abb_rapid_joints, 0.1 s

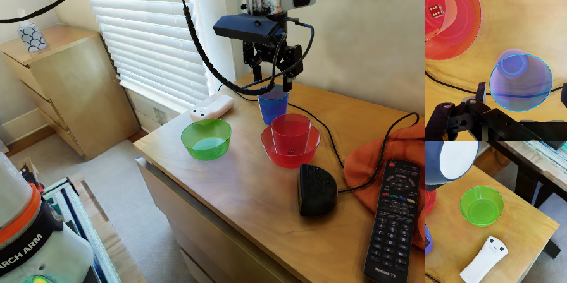R joints 3 17 0 -125 0 144 0, 563 32 100, 0 -1 -100, -5 100 -1, 86. Camera 124 -399 431, 39 69 -61, 78 -60 -17
MoveAbsJ [3.3,17.4,0.0,-124.7,0.0,143.7,-0.1], vmax, fine, tool0;
g_MoveTo 86.1;

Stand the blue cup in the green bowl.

MoveAbsJ [3.2,18.4,0.0,-124.6,0.1,144.6,-0.3], vmax, fine, tool0;
g_MoveTo 86.6;
